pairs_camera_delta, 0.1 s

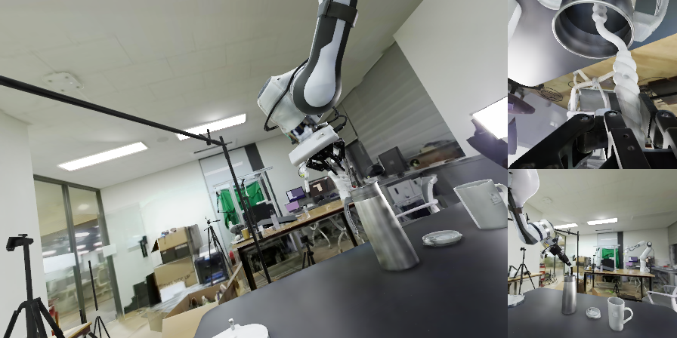R 270 0 645, 71 62 33, -69 52 51, 23. Camera 263, -34 -92 21

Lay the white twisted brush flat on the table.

position x=-27 y=-61 z=+14 rotation rx=-0.2 ry=+0.4 rz=+0.0 grip=-23
